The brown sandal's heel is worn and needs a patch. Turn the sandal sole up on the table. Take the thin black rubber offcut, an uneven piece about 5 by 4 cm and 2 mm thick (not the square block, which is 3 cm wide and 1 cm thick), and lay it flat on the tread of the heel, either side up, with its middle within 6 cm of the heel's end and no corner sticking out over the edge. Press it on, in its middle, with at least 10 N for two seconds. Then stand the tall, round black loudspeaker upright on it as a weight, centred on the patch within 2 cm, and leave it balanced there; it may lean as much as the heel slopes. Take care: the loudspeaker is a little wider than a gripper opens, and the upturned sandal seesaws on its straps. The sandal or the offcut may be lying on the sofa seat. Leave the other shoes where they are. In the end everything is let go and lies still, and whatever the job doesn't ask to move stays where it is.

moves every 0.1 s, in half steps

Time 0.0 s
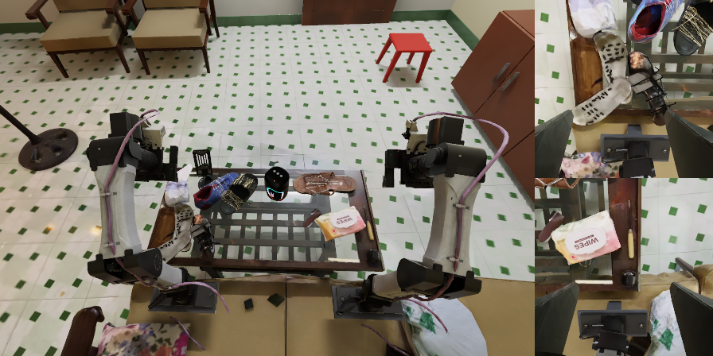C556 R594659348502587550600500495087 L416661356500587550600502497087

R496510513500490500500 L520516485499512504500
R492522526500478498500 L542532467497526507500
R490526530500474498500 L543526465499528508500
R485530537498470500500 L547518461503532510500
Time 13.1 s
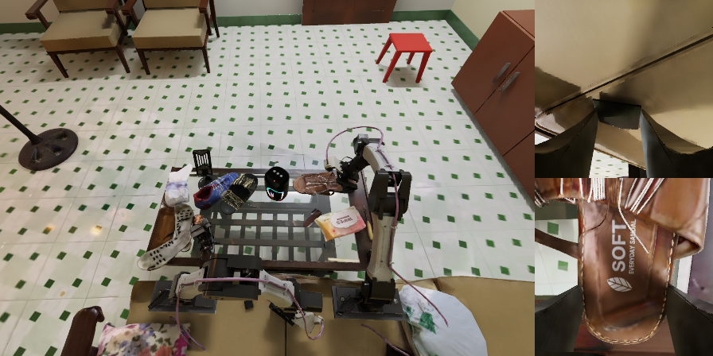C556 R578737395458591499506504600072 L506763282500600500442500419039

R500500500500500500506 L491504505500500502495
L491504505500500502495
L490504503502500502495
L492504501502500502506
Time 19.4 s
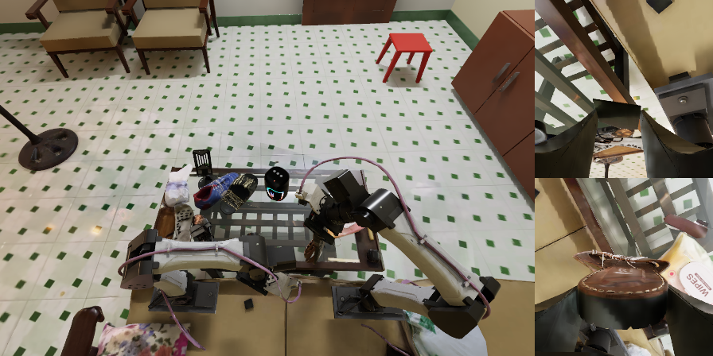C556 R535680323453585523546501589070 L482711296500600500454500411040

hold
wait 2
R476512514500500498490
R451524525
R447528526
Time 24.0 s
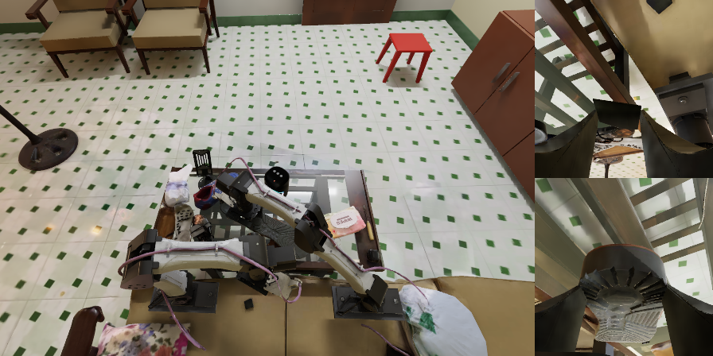C556 R483728349497600504546498589069 L482710296500600500454500411039

R509512493497500494490
R506510497
R506508497
hold
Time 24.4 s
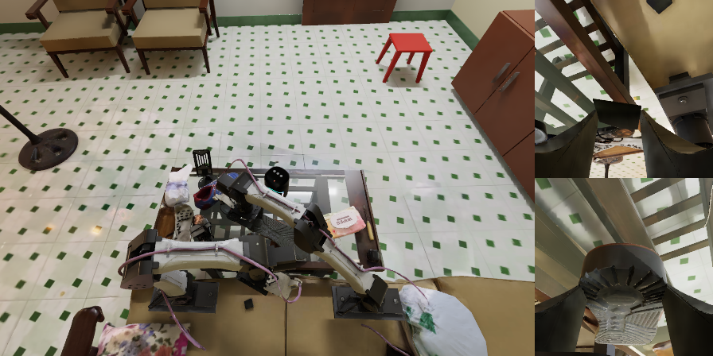C556 R484730349498600503547498588069 L482710296500600500454500411039

hold
hold
hold
R500500502500498500519 L500500500500500500490
R500500502500498500519
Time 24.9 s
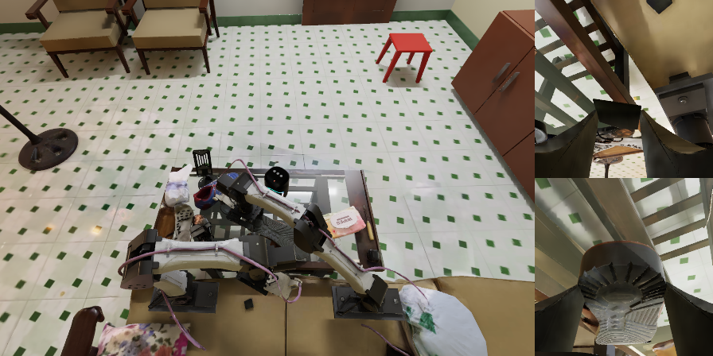C556 R484730349499600503547498588074 L482710296500600500454500411039

R500498500500498500513
R498496502
R498496502
R499496504
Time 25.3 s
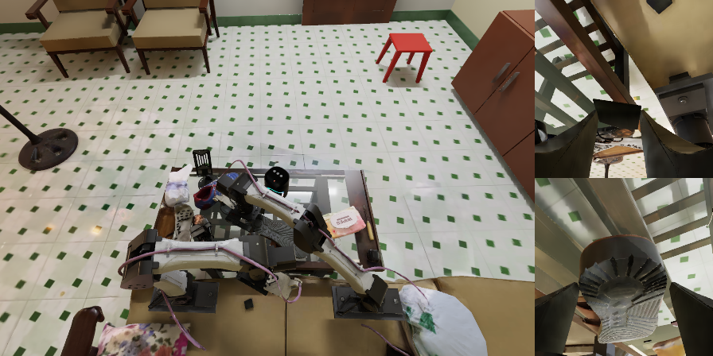C556 R484730348500600503546498589087 L482710296500600500454500411039

R501466504503500506500
R502436502505502509500
R501410504510502513500
R521394503510510513500
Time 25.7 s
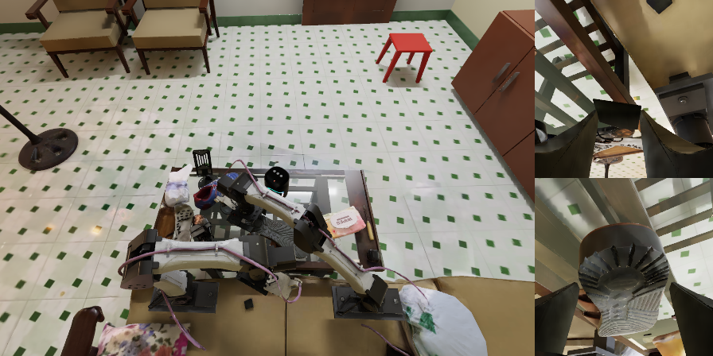C556 R486728347502600501546498589087 L482710296500600500454500411039

R537382505512516514500
R547390503512520512500
R559412503514526514500
R574434507516532514500
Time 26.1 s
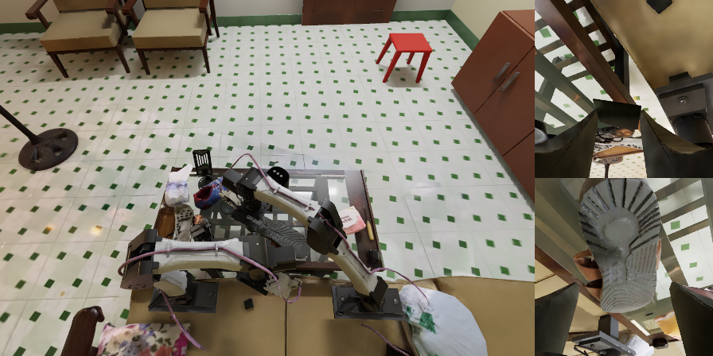C556 R493717344499600505551496586087 L482710296500600500454500411039

R589440503516536512500
R562444507514530512500
R559444505516530514500
R565448502517532516500
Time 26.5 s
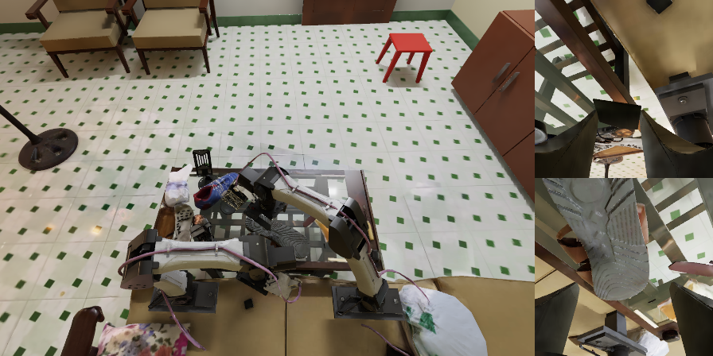C556 R504713343497600509561494579087 L482710296500600500454500411039

R585446497516534514500
R560446507516528514500
R559448505516528514500 L504500526
R565456500516530514500 L508500551
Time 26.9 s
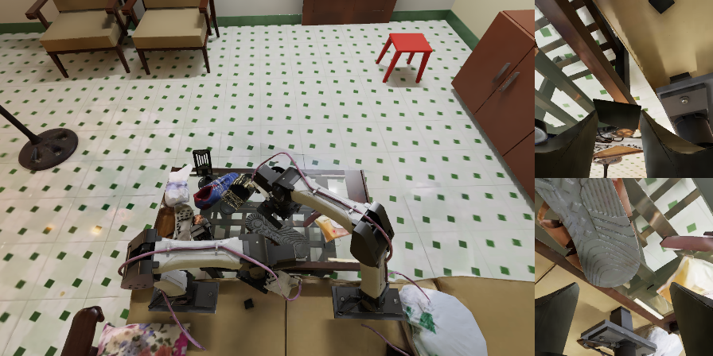C556 R515708341496599515570493571087 L482710299501600500455500411039

R585452497516536514500 L511502571500504502490
R559454505516528514500 L507506549501508504490
R559454505516528514500 L505512550499512506490
R567460500516530514500 L507512558499512506490
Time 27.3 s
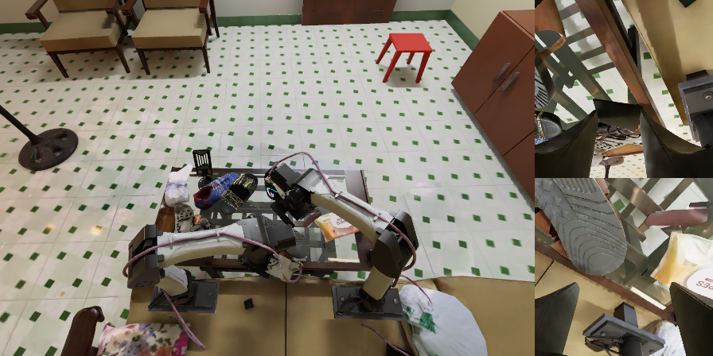C556 R526704340494598520578492562087 L483709308502600501456502410039

R584458495516534514500 L509512573499510506490
R559458501518528513500 L507512549497510507490
R557460502518528513500 L507512549497510507490
R566464498516530512500 L508512555497510507490
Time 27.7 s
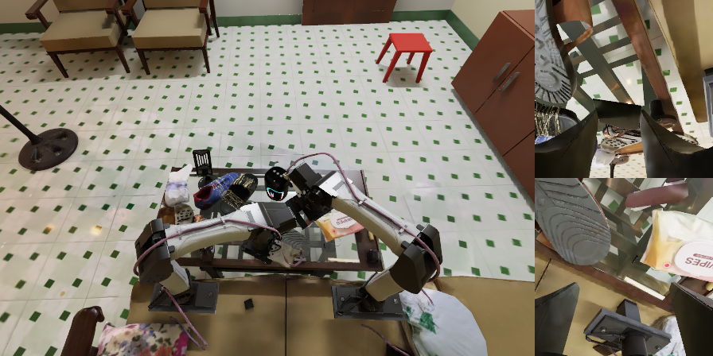C556 R536699338493596526585492552087 L485708319502600501455502411039

R584462495516534512500 L511514571497508505490
R561464499516526512500 L505514548497510505490
R562466495516526512500 L507516547497510505490
R572470491514528510500 L510516555497510505490
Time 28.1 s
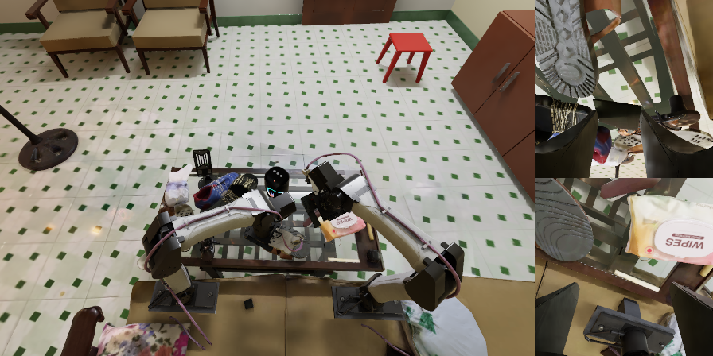C556 R546695338493594532591493541087 L486708328502600502454502411039

R585464489514534512500 L510520569497508507490
R561468491512524510500 L507520547495508507490
R561472489512522510500 L507526545495508507490
R567476486512524510500 L508532553497508505490
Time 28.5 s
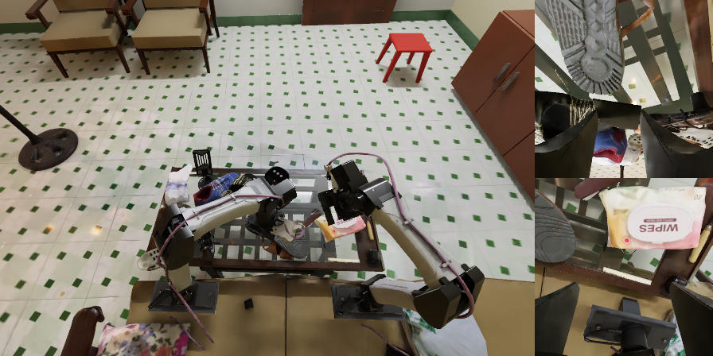C556 R558691337495592539596494527087 L487709338501600502453502412039

R576472483512526510500 L507538564497506505490
R554472484512518510500 L505536546495506505490
R544478485509514509500 L508526525497506505490
R540484486507512509500 L507520509496506503490
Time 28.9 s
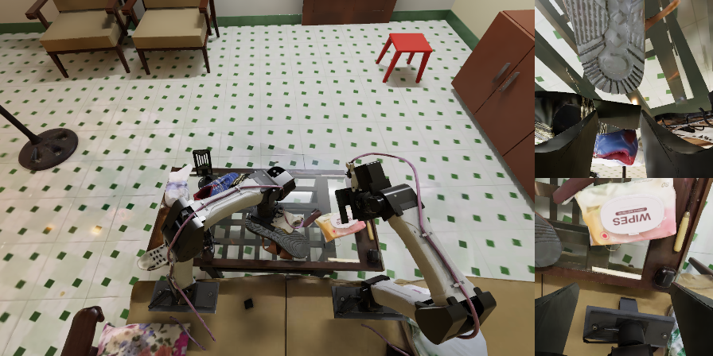C556 R567687336497590544599496515087 L487711345500600501452501412039

R540484486507510507500 L507518505498506502490
R532484487507508507500 L504520501496504503490
R525486488507506507500 L504520501
R521488489505506507500 L504520501
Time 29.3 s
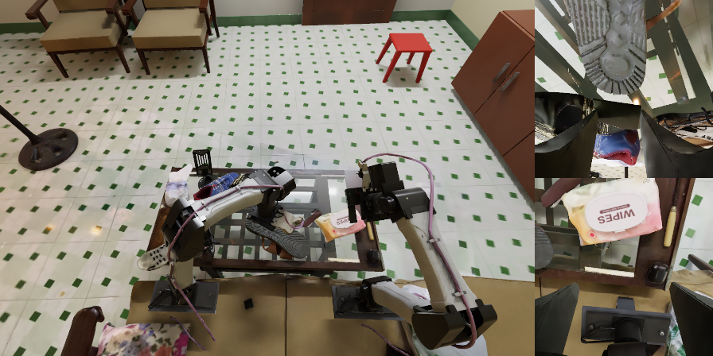C556 R573686335499589545600497509087 L488712345500600500451500413039

R517488489507504507500 L502516502
R517488489507504507500 L502510500
R515486490507504507500 L502504500
R515488490507506507500
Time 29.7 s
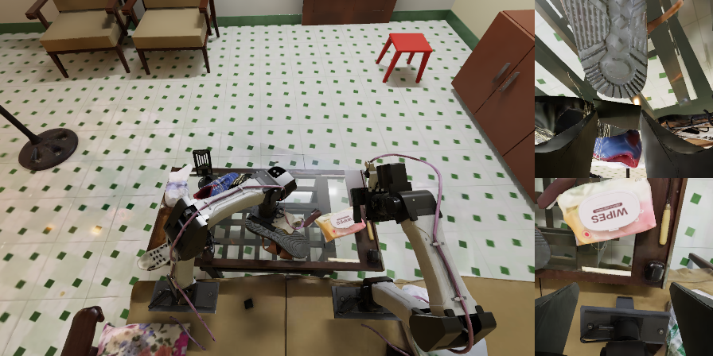C556 R576685334499589546600498506087 L488713345499600500451499413039

R509490493507504505500
R505490493507502505500
R501492494505500505500
R501492494505500505500
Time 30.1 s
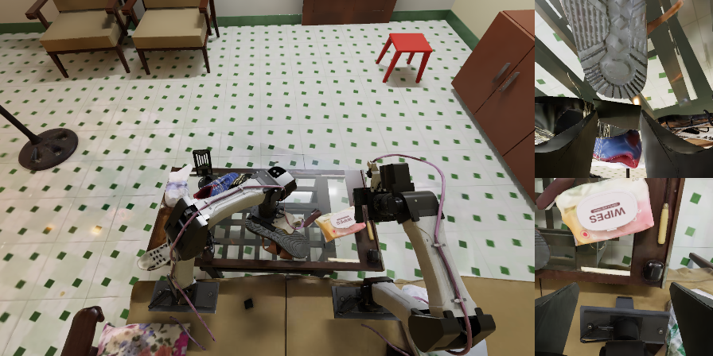C556 R577685334499589547600499506087 L488714345499600500451499413039

R501492494505502505500
R501492494505502503500
R499494494
R499498496
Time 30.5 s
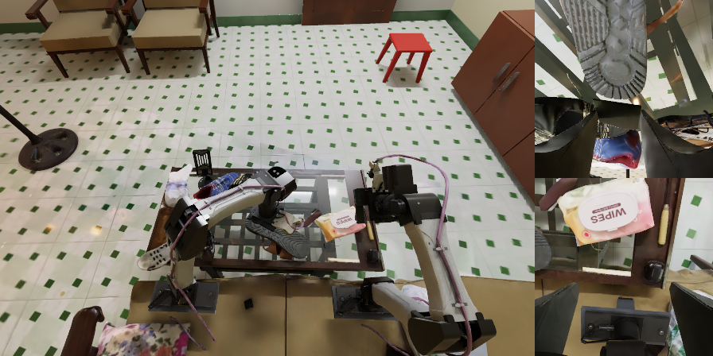C556 R577684334498588548600500506087 L488714345499600499451499413039

hold
hold
hold
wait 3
L499524504
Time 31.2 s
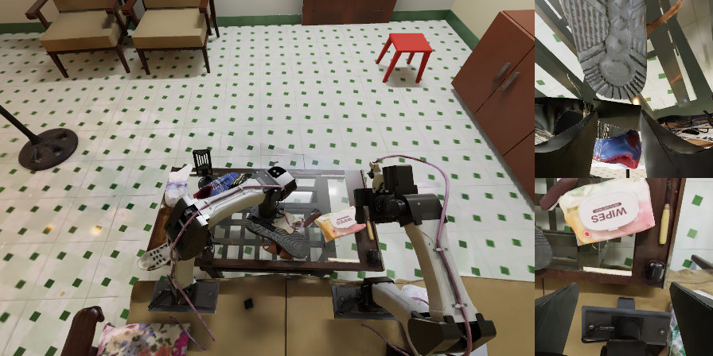C556 R577684333497588548600500505087 L488714345499600499451499413039

L497544507500496500490
L490546500499496504490
L478552489493496509490
L480550489495496509490
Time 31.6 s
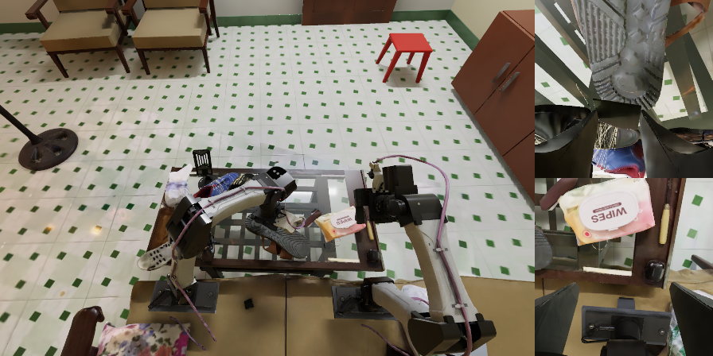C556 R577684333497588548600500505087 L490719348502600502452503413039

L480548489495496507490
L478538487495496509490
L478534487495496507490
L480532489495496507490
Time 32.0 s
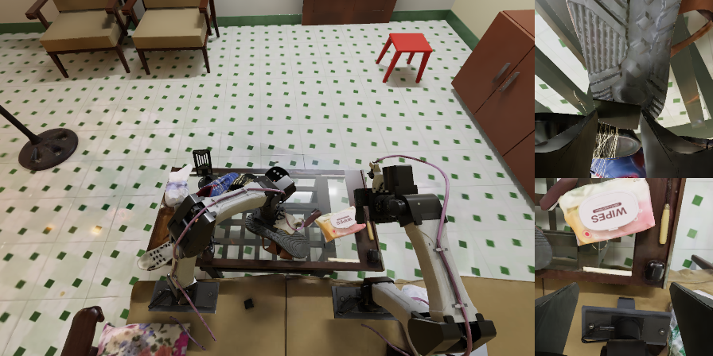C556 R577684333497588548600500505087 L490723348502600502452503412039

L480532487495496507490
L482530487495496507490
L482530485495496507490
L482532485495498507490
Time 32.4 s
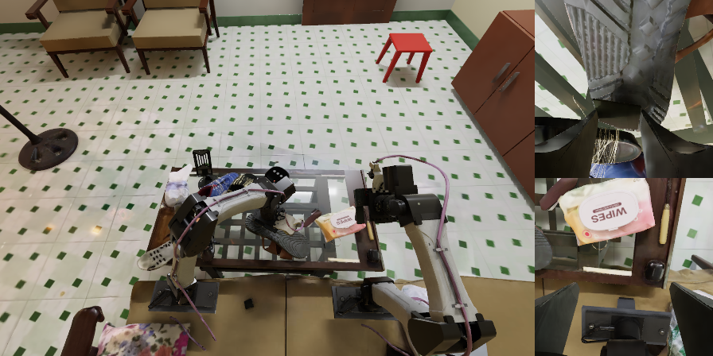C556 R577684333497588548600500505087 L490726349503600502453503412039

L479530483495498509490
L479526483493498509490
L482520485495498507490
L482516487495498507490
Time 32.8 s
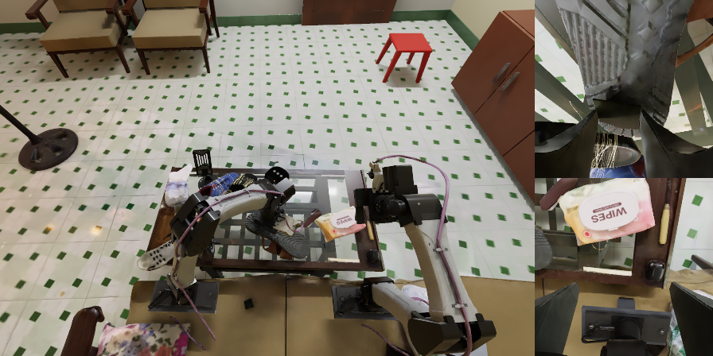C556 R577684333497588548600500505087 L490727348502600501453502412039

L482514487495498507490
L482514485495498507490
L484512486497498505490
L489508492
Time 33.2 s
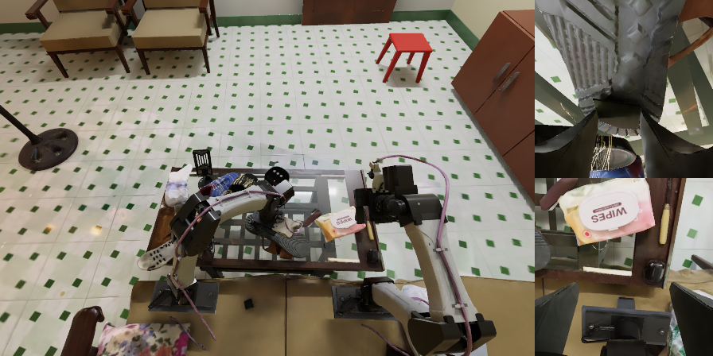C556 R577684333497588548600500505087 L488729347499600499453499412039

L495502497
hold
hold
L500498502502500500514
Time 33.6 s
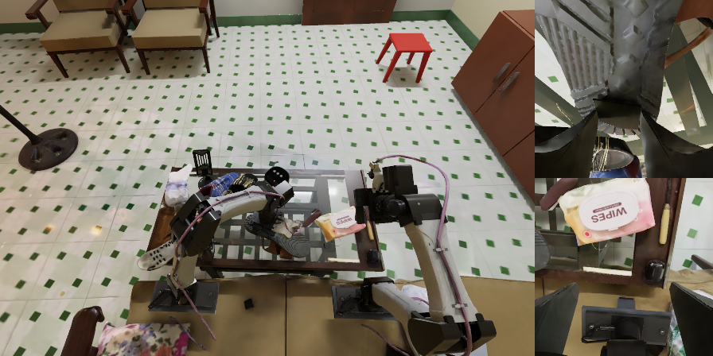C556 R577684333497588548600500505087 L487730346499600499454499411040

L500498500500500500514
L500498500500500500511
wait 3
L500488500
L500478500
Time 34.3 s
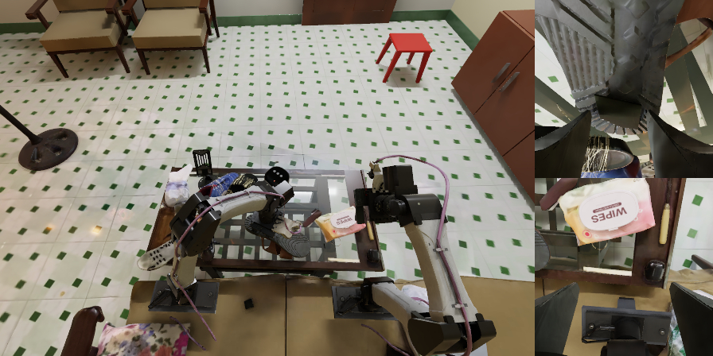C556 R577684333497588548600500505087 L487730346499600499454498411052

L497466507
L498454514
L507456521507500493500
L515462522509502491500
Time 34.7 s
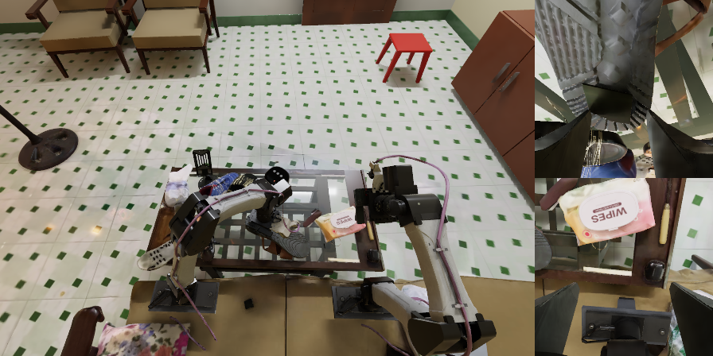C556 R577684333497588548600500505087 L485728346496600496455495411052

L517466516509502491500
L517468516509504491500
L517468516509504491500
L515468516507504493500
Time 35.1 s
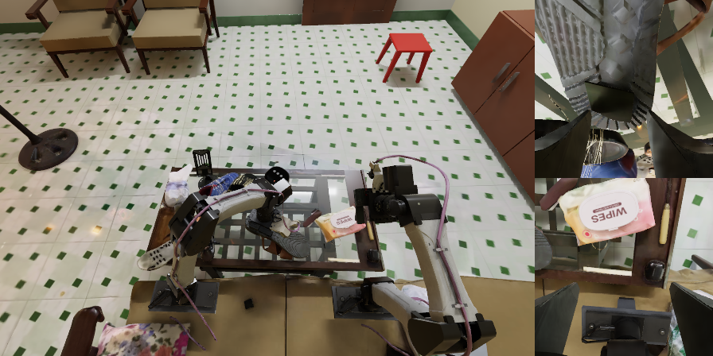C556 R577684333497588548600500505087 L485727346497600497455496411052

L514472514507502493500
L507484507503502495500
L500494502
hold
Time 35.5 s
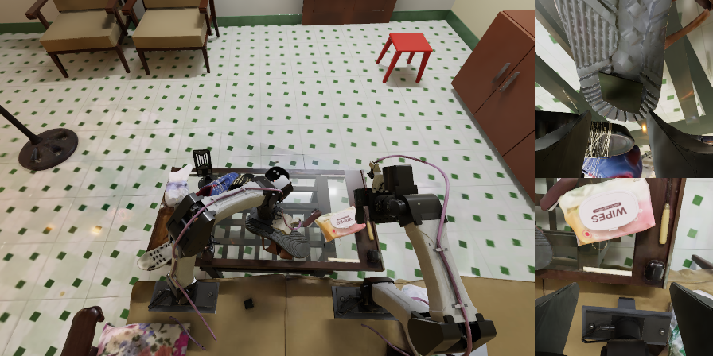C556 R577684333497588548600500505087 L487724348500600500454500411052

hold
hold
hold
L500502500500500500460
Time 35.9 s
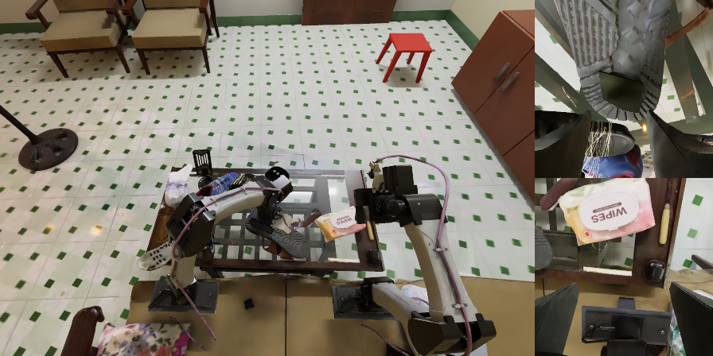C556 R577684333497588548600500505087 L487724348500600500454500411043

L500502500500500500460
L500502500500500500466
L500502500500500500487
hold
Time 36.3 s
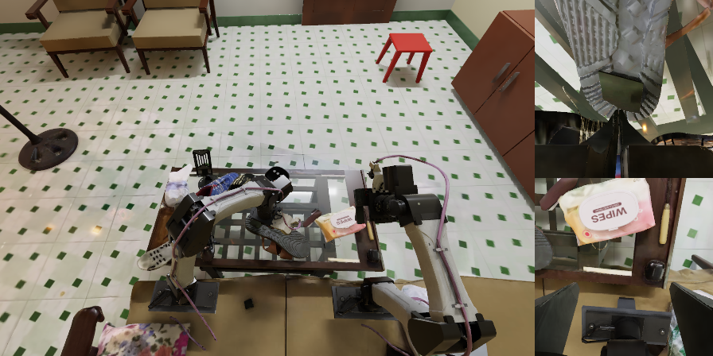C556 R577684333497588548600500505087 L487724348500600500454500411000

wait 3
L497514492
L496528486
L489538483
L483540480
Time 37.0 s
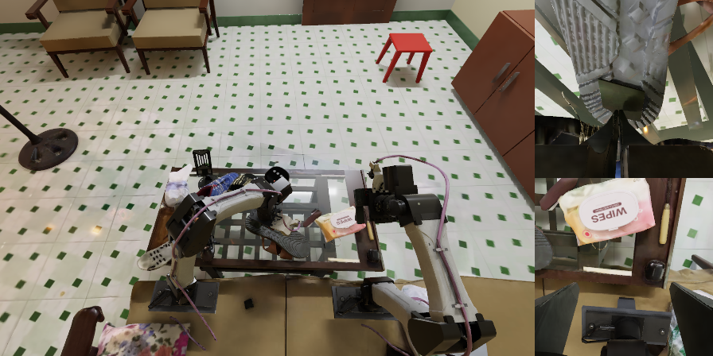C556 R577684333497588548600500505087 L486727348501600500454500411000

L483538482
L486534486
L484536486
L484540486
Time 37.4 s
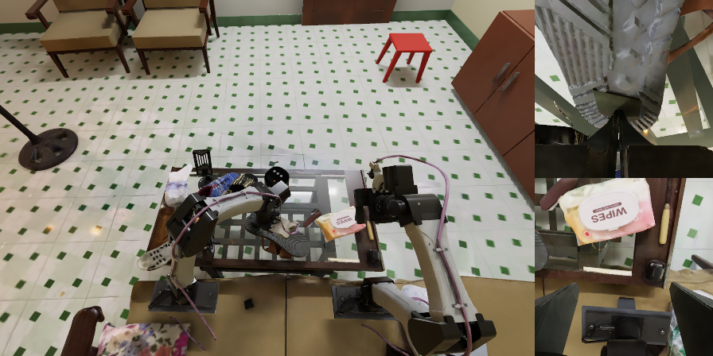C556 R577684333497588548600500505087 L485731347501600501454501411000

L484542486
L485544484497500505500
L485548484495500505500
L483552482495500507500
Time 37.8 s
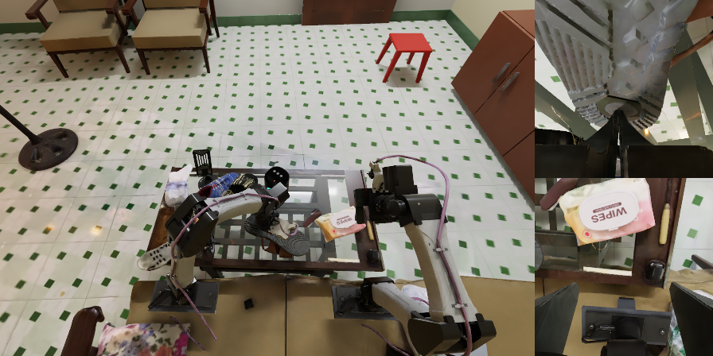C556 R577684333497588548600500505087 L485733347502600502454503411000

L483556480493500507500
L483556480493500507500
L483562480491500509500
L481568481491500509500
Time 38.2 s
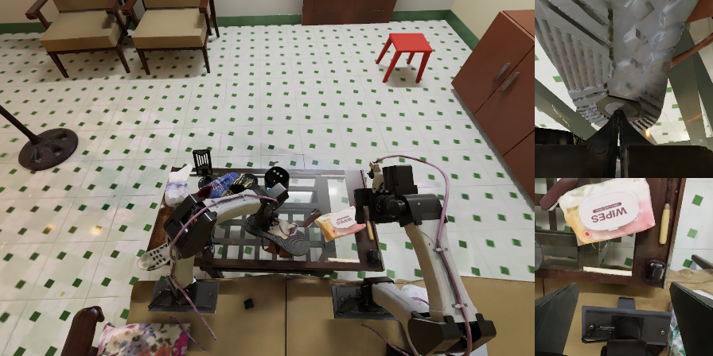C556 R577684333497588548600500505087 L485733347504600504454505411000

L481572479489500510500
L481576479490500512500
L481576479490500512500
L481576479490502512500
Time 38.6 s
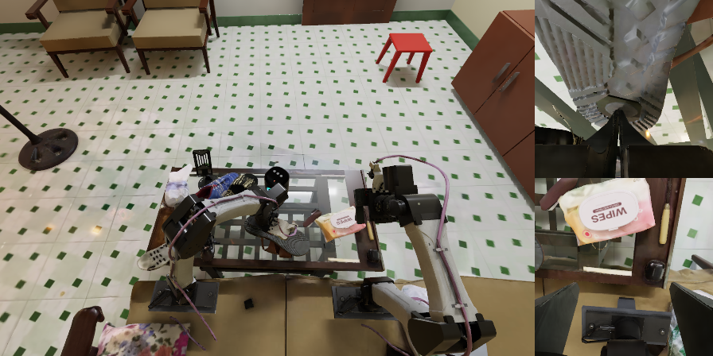C556 R577684333497588548600500505087 L485733347504600505455506411000

L480576477488502512500
L481576479488502514500
L481576479488502514500
L481576479488502512500
L481576479488502512500
L480576477488502512500
L480576477488502514500
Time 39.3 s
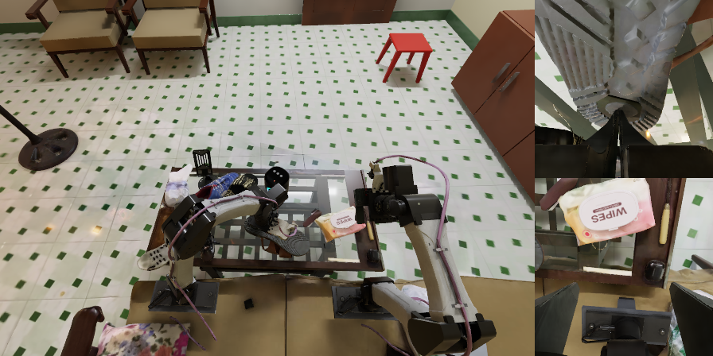C556 R577684333497588548600500505087 L485733347505600505455506411000

L480576477488502514500
L480576477488502514500
L481576479486502512500
L480576477486502512500
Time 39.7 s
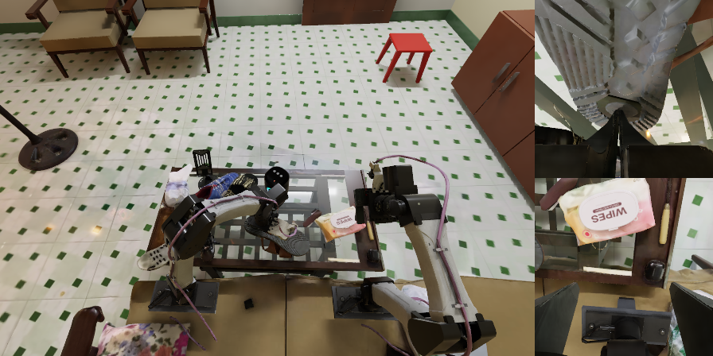C556 R577684333497588548600500505087 L485733347504600505455507411000

L480576477486502512500
L480576477486502512500
L480576477486502512500
L480576477486502512500
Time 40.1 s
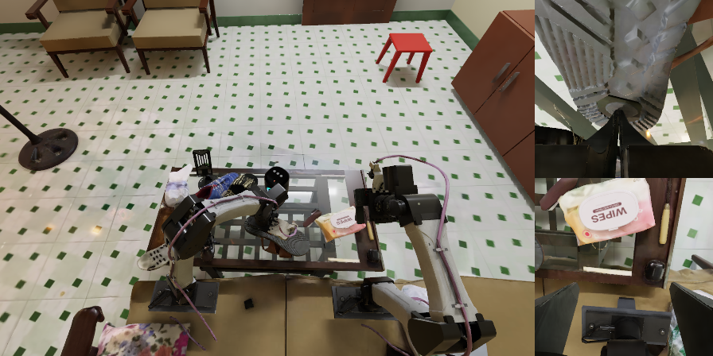C556 R577684333497588548600500505087 L485733347504600505455507411000

L480576477486502512500
L480576477486502512500
L480576477486502512500
L480576477486502512500
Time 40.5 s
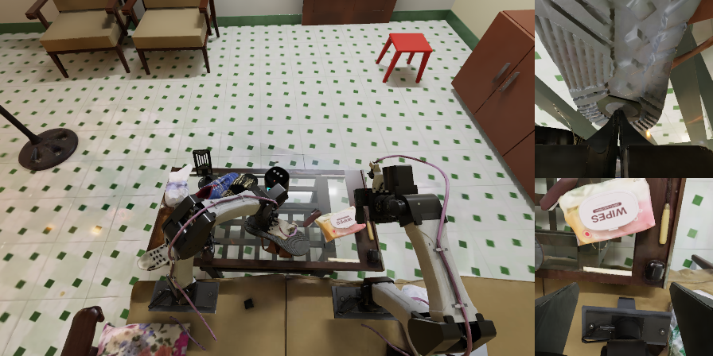C556 R577684333497588548600500505087 L485733347504600505455507411000

L480576477486502512500
L480576477486502512500
L480576477486502512500
L480576477486502512500
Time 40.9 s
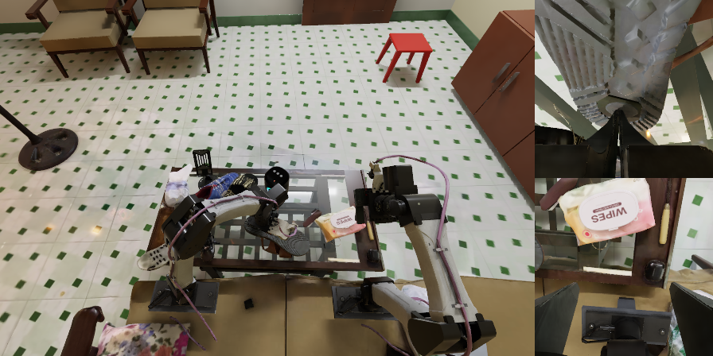C556 R577684333497588548600500505087 L485733347504600505455507411000

L480576477486502512500
L480576477486502512500
L480576477486502512500
L480576477486502512500
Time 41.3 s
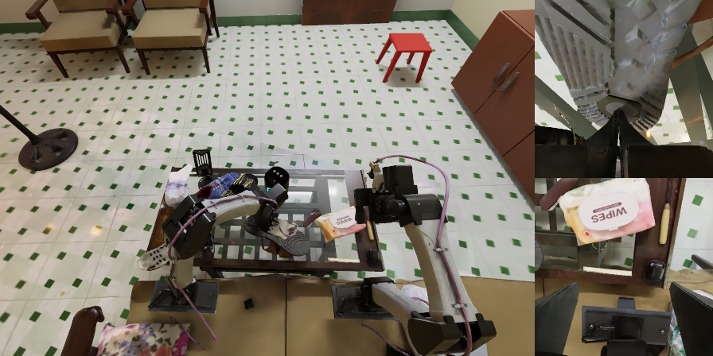C556 R577684333497588548600500505087 L485733347504600505455507411000

L490538487486502512500
L498500498486502512500
L506486497488502512500
L514476498493500505500
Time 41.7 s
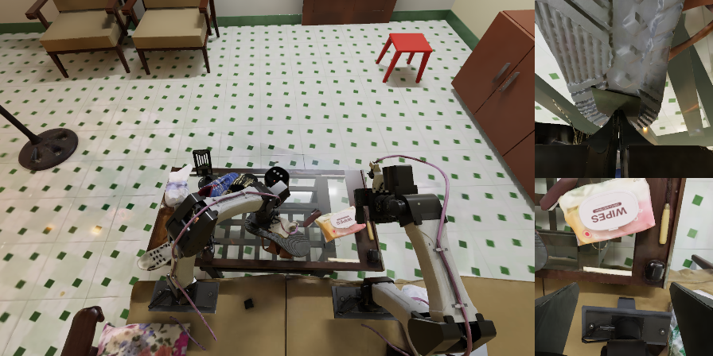C556 R577684333497588548600500505087 L485730348500600501454501411000

L516448498
L511422494
L517424506501488492514
L523436519505478481508
